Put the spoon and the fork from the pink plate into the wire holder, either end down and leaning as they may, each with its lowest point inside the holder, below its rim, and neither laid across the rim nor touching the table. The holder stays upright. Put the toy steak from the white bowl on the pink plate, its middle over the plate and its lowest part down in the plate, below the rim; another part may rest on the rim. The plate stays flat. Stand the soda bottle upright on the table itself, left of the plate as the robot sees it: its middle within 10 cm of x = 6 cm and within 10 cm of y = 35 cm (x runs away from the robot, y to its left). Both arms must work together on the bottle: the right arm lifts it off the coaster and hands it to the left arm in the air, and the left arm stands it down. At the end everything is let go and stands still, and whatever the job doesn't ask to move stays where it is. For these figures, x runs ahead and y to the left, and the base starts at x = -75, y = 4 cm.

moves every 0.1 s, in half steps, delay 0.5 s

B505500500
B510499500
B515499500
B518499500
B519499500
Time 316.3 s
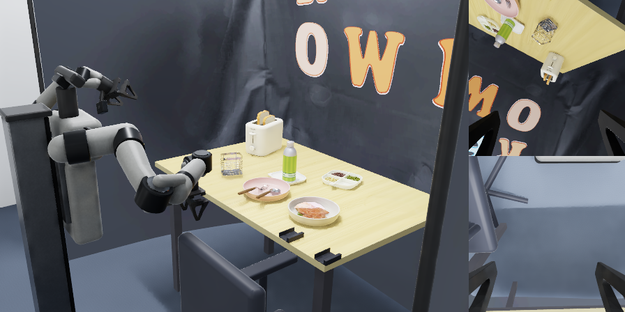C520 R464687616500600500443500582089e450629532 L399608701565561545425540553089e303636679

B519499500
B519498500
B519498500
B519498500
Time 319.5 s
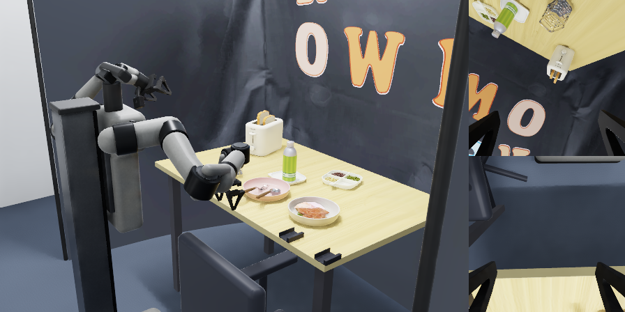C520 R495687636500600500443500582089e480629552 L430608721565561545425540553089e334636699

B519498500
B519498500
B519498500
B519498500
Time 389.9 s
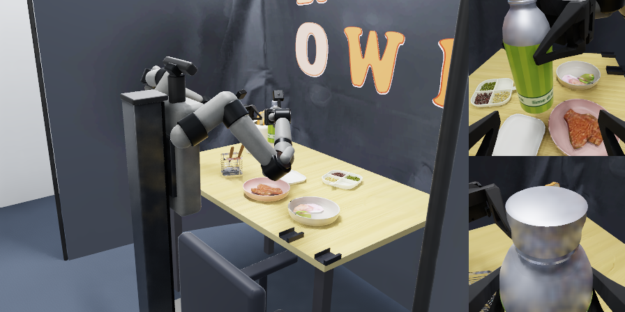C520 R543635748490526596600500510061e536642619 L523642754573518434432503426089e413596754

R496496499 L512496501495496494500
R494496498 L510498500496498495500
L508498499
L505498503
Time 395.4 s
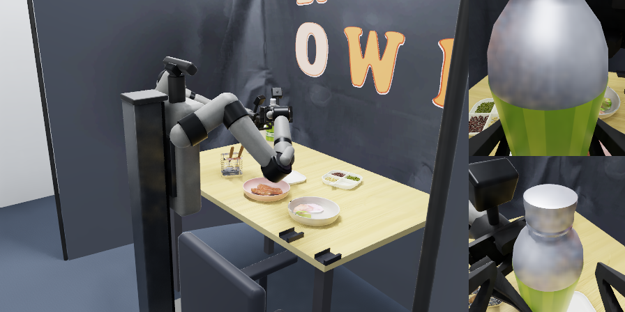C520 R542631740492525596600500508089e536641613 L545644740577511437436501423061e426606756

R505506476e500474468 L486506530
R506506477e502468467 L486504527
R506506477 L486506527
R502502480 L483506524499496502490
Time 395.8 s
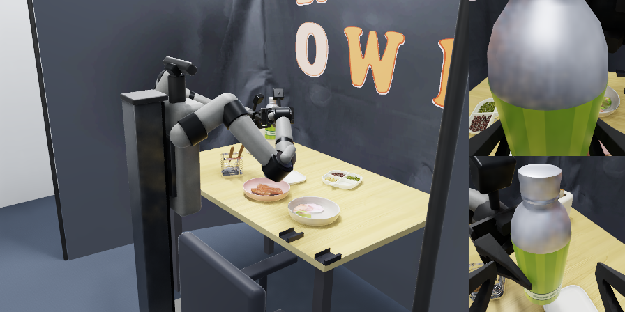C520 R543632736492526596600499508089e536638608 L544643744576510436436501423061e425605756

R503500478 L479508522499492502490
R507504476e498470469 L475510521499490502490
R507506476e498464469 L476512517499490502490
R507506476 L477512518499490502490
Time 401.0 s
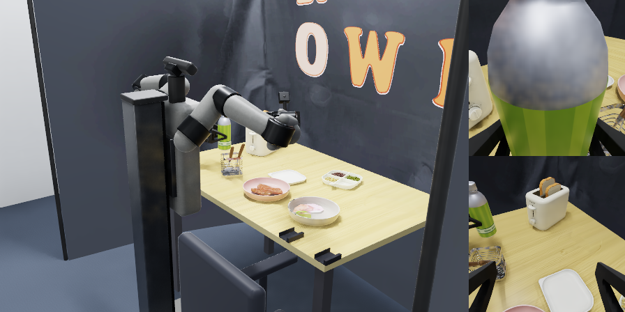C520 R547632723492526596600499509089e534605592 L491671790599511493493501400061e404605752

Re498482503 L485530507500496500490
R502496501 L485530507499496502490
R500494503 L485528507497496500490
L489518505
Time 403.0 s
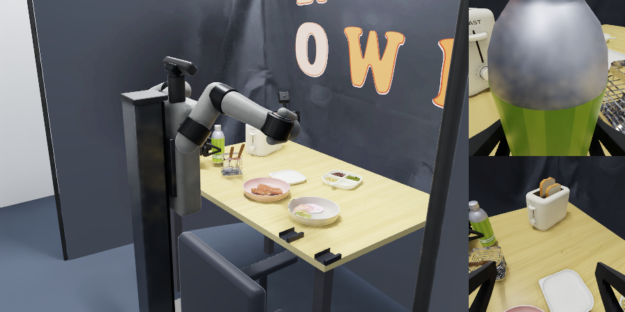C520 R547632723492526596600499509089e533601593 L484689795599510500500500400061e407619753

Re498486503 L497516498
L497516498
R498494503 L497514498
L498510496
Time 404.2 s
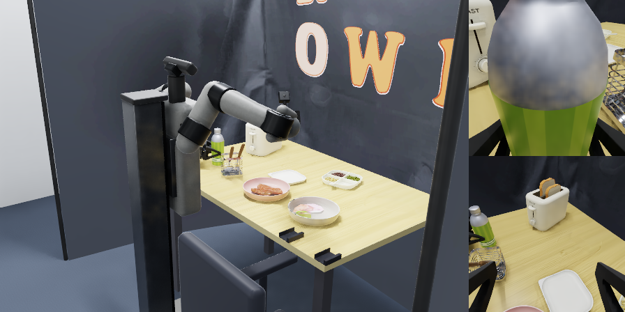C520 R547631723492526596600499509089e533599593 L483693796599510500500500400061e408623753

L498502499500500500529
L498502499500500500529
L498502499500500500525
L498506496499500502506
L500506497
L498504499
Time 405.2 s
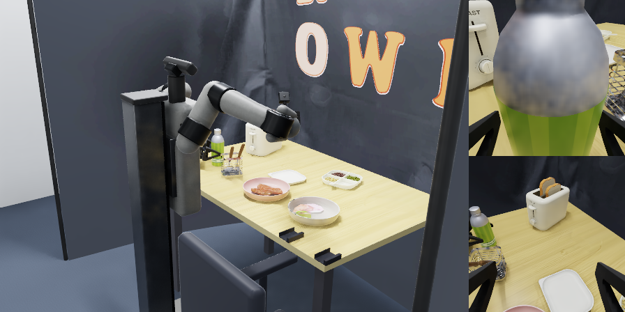C520 R547632723492526596600499509089e533599593 L484692796600510500500500400089e408622752

L409438507
L446466501
L481492499
L499502494
L502502494
L502502494
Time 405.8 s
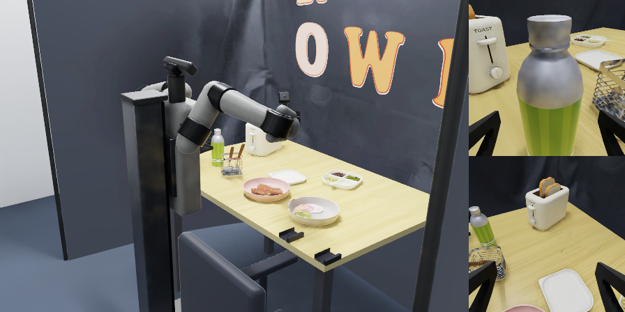C520 R547632723492526596600499509089e533599593 L470681796600509500500500400089e403613752

L501502496
L501502496
hold
hold
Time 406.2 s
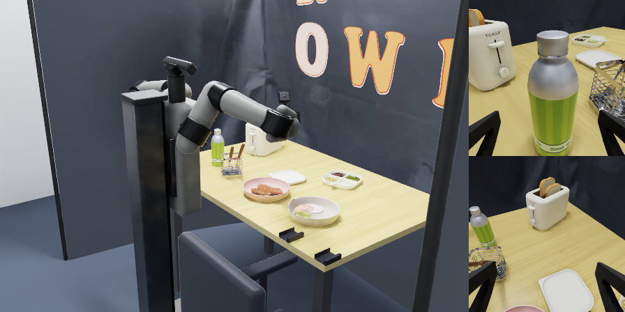C520 R547632723492526596600499509089e533599593 L467680797599510501501501400089e401609751

hold
hold
hold
hold
hold
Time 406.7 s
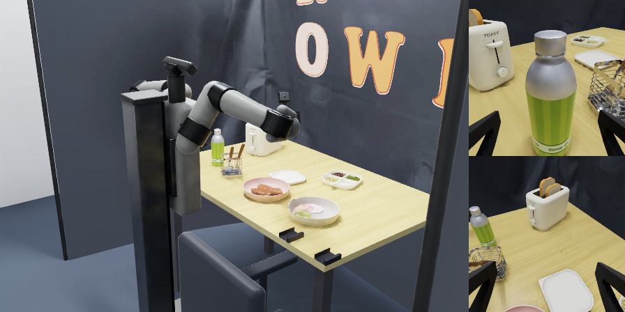C520 R547632723492526596600499509089e533599593 L467680796599510500500501400089e401609751

hold
hold
hold
hold
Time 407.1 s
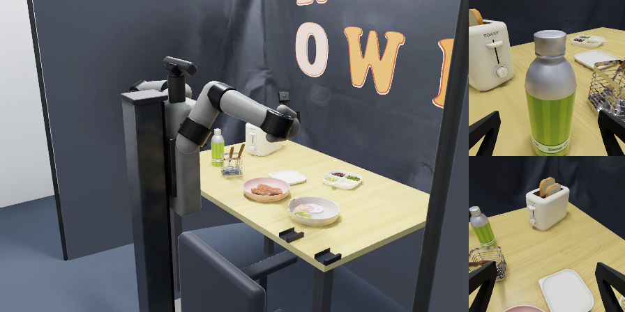C520 R547632723492526596600499509089e533599593 L467680796599510500500501400089e401609751

hold
hold
hold
hold
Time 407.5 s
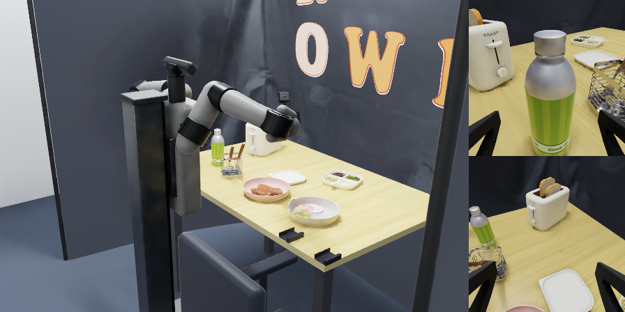C520 R547632723492526596600499509089e533599593 L467680796599510500500501400089e401609751

done
